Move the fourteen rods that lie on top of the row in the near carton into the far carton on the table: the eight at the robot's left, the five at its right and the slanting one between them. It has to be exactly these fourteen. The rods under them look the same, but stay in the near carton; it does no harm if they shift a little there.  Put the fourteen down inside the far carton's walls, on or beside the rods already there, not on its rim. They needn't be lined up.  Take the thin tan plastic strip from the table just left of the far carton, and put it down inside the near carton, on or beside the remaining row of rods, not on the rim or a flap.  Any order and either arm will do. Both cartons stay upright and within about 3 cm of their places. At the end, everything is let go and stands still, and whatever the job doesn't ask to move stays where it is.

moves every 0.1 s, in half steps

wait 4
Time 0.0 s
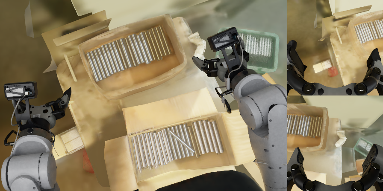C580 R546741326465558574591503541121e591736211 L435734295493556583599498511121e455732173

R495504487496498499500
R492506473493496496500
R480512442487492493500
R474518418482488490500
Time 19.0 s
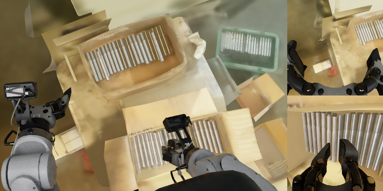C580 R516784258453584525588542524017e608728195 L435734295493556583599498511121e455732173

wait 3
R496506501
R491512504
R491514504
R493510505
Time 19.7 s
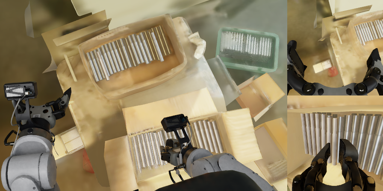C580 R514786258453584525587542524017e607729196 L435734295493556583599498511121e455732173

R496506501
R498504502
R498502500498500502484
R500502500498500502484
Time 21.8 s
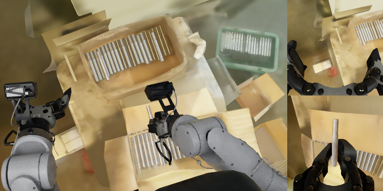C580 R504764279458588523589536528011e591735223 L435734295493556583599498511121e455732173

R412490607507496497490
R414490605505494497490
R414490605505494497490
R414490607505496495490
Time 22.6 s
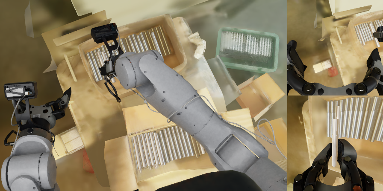C580 R471768320460588525588529537011e555721252 L435734295493556583599498511121e455732173

R467574544
R488572518
R499556506
R499538504497502497490e493484513
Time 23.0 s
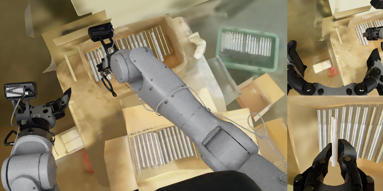C580 R469782324461589524589529537011e549716255 L435734295493556583599498511121e455732173

R497512505e497488514
R501500504
hold
hold
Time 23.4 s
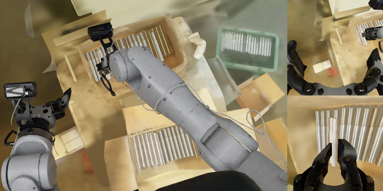C580 R468783324462589524589528536011e548714256 L435734295493556583599498511121e455732173

R500498502502498500514
R500498502502498500506
hold
hold
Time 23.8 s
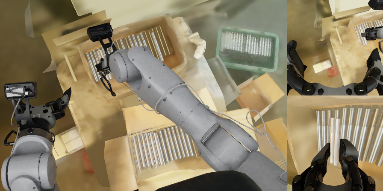C580 R468783324462589524588528537017e548714256 L435734295493556583599498511121e455732173

hold
hold
hold
R503478495
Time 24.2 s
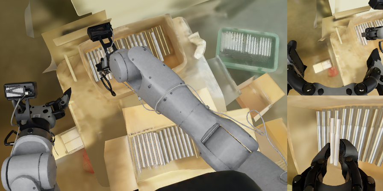C580 R468782324462589524589528537017e549715256 L435734295493556583599498511121e455732173

R505454489
R517426469500502502500
R532410448
R557438423501504506500
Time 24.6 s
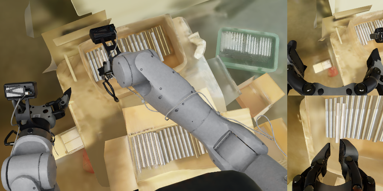C580 R473767316461589523589530535017e558721252 L435734295493556583599498511121e455732173

R577472405500506508500
R592502394497506505500
R592506394496506507500
R590508393496508507500
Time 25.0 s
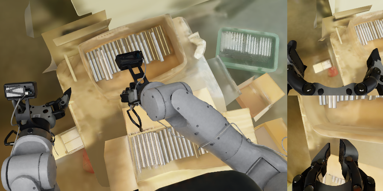C580 R489765295457587524588535531017e578732238 L435734295493556583599498511121e455732173

R593510392497508505500
R593508392497506505500
R592508394496506507500
R584524392496508507500
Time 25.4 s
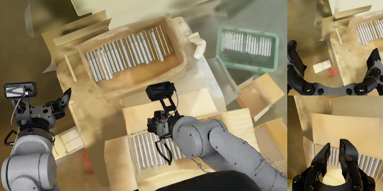C580 R507766275453584526588541526017e597734218 L435734295493556583599498511121e455732173

R577542386495508505500
R543572403493504503500
R511594427e499480397
R496582454e477492431
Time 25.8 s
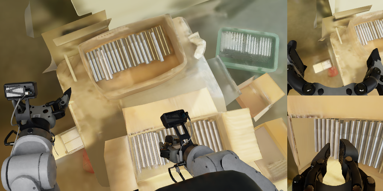C580 R513779259452584526587543524017e606730197 L435734295493556583599498511121e455732173

R491556469494502499500
R494526492
R497510495
hold
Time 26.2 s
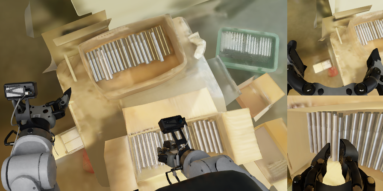C580 R512784257452584525587543523017e604730193 L435734295493556583599498511121e455732173

hold
R495508503
R492514506
R492514506
R493510505
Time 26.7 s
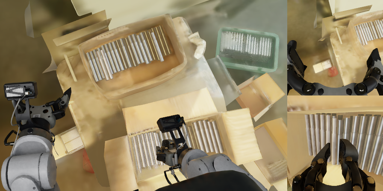C580 R511786258453584525588542523017e603730194 L435734295493556583599498511121e455732173

R494506501
R496504501
R498502500500500500484
R500502500500500500484
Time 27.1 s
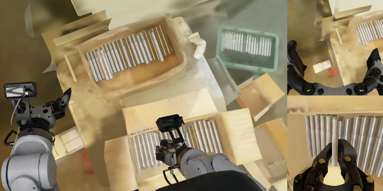C580 R511787258452584525588542523011e602730194 L435734295493556583599498511121e455732173

R500502500500500500491
R500502500500500500491
R500502500500500500491
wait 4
R506482499
R511462498502502500491
R522416503508504500491
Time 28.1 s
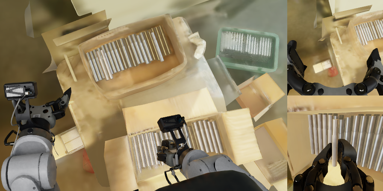C580 R512782258453584526588542522011e603730194 L435734295493556583599498511121e455732173

R531384499509504498491
R498392536509498498491
R466418574507494497491e434540573
R437450615509496496491e394546595
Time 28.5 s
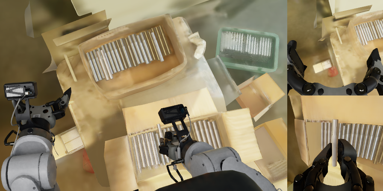C580 R511765266456585528589537526011e599733204 L435734295493556583599498511121e455732173

R418474623504496499491
R414488626503494497491
R416488626503494497490
R414486624503494495491
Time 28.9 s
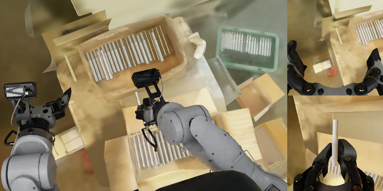C580 R495765290458587527589533530011e579735226 L435734295493556583599498511121e455732173

R414486624503494495491
R415488622501494496491
R417488620501494496491
R423514612501494496491
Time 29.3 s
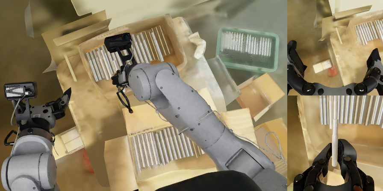C580 R479765314460588526589530535011e561727245 L435734295493556583599498511121e455732173

R429540603501494496491e424424579
R459568562497498495491e450444550
R487578532
R496564509
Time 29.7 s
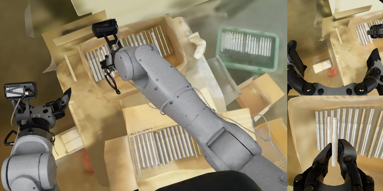C580 R472779325462589525589528536011e551718254 L435734295493556583599498511121e455732173

R498542502496500499491
R495514503
R496500501
R496494501
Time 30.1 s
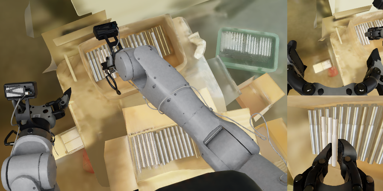C580 R472783325462590524589528536011e550716254 L435734295493556583599498511121e455732173

R495494503
R496494501
R496494501
R496494501
R496494501
R496494501
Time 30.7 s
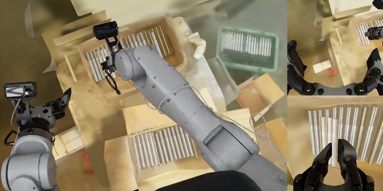C580 R472783325462590524589528536011e549716254 L435734295493556583599498511121e455732173

R496494501
R498496502
hold
hold
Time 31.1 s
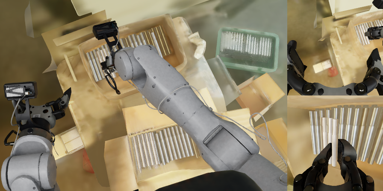C580 R472783326462589524589528536011e549716255 L435734295493556583599498511121e455732173

hold
R500498500500498500514
R500498500500498500506
hold
hold
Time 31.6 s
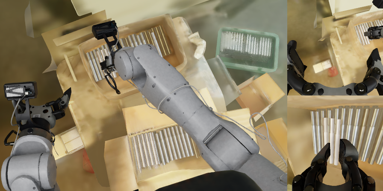C580 R471782326462589524589528537017e549716255 L435734295493556583599498511121e455732173

hold
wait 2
R503480495
R504458491
R515428471502502502500
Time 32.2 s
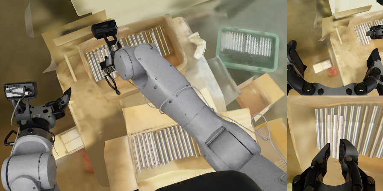C580 R472776323462590523589529536017e552718253 L435734295493556583599498511121e455732173

R530412449
R549438421501504504500
R565472404501508506500
R579502389498508508500e607558428
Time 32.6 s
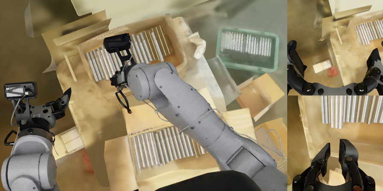C580 R482765307459588524589532532017e565729243 L435734295493556583599498511121e455732173

R581508389498508508500e610548423
R585512390497506505500
R581510387497508505500
R581510387497508505500
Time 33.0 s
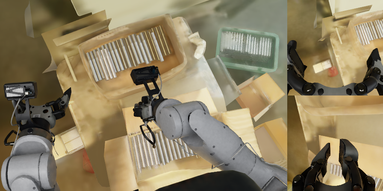C580 R498765285456586525589538527017e585735226 L435734295493556583599498511121e455732173

R581508387496508507500
R573526387496508507500
R563544385497508505500e564470346
R532576405496504501500e527472367
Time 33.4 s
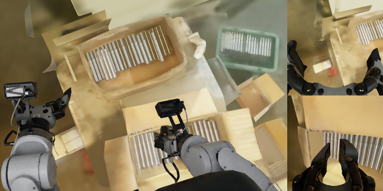C580 R510771265453583528588542523017e600733202 L435734295493556583599498511121e455732173

R504594429494504501500
R492578455494502501500
R492554472
R494526490
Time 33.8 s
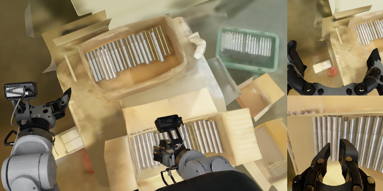C580 R509783258452584527588543522017e600730191 L435734295493556583599498511121e455732173

R497510495
hold
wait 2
R496508501
R493514503
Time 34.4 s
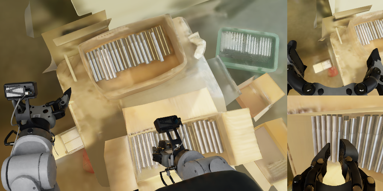C580 R508785257453584527588543521017e599731191 L435734295493556583599498511121e455732173

R493514505
R493512505
R495508503
R498504500
